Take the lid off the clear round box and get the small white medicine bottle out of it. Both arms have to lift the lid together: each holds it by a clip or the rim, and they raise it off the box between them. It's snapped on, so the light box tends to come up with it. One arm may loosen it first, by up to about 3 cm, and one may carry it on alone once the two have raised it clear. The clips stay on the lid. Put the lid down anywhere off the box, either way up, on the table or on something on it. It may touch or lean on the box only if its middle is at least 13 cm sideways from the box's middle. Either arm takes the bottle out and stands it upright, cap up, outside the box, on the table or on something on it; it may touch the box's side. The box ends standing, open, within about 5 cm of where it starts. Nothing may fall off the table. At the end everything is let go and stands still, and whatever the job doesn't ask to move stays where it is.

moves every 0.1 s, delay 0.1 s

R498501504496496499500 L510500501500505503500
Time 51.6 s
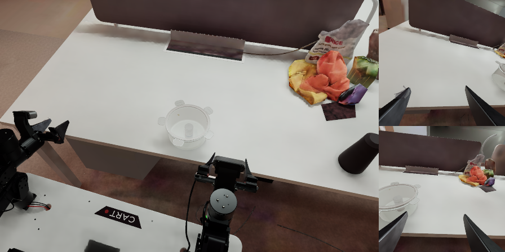C554 R531668345525511596597497475088 L390678385539522590590468469088

R497502508493492498500 L520499502499509505500
R493500515488485495494 L538495504500518510494
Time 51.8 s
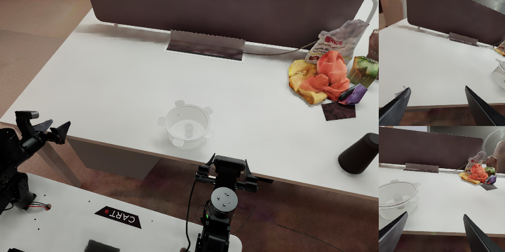C554 R531671346522517596598496478088 L393680385543527586589469465088

R490497521485479493494 L550489506502523513494
R487498525481475492491 L560488508503528515491
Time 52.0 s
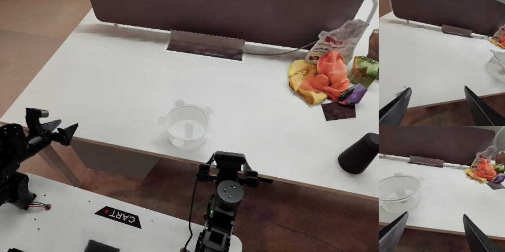C554 R530671349512528595599492490083 L402680385552533578585475453083

R486500526479472491494 L564487508503530516494
R486503525478472491491 L567489507502532516491
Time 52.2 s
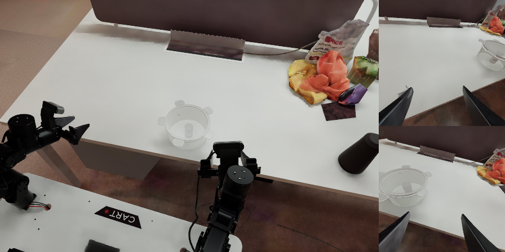C554 R528671354498540591599487507078 L414679387562540567577483439078

R486507523477472491494 L568491506502533517494
R486508522476472491492 L567495504500533518492
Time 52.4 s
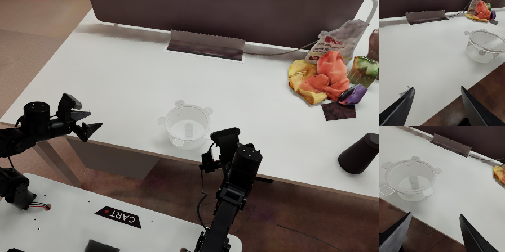C554 R527672359487554583596485525073 L427677389570547554564491424072

R486508521475471492494 L566498503499533518495
R486508520475471492491 L564500501498533518492
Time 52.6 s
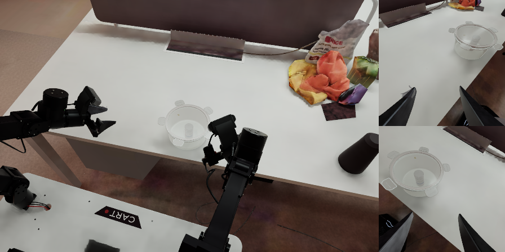C554 R525673365477567570589485543068 L439676390573556539549497413068

R486508518475472493494 L563501500498533519494
R487508514476475493493 L557501498498531517492
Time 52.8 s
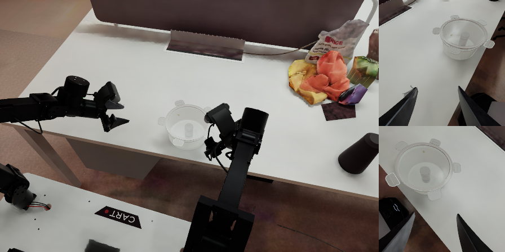C554 R523674370469578554579489560063 L452676392573565523530500405063

R490508510478478494495 L549502497497528516495
R492506506483483495495 L535502496497522512500
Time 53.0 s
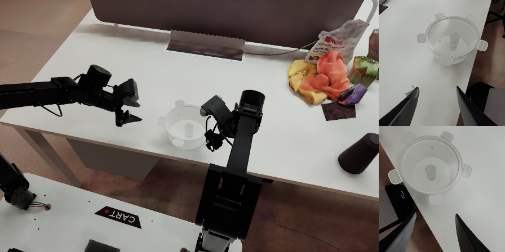C554 R522675374467586539570495572059 L462676393569572510514501401058

R494504502487487497500 L524502495497517509500
R496502498492493499500 L511501494498509505500
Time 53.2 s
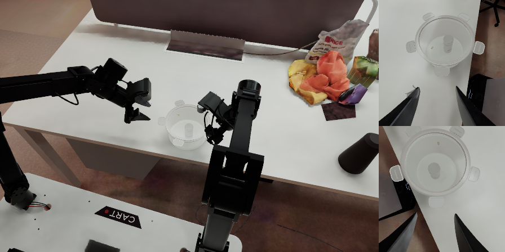C554 R521676375466589529563499578057 L468676393565576502503500400058

R497500495496497500500 L503500495499505502500
R498499495 L500499496
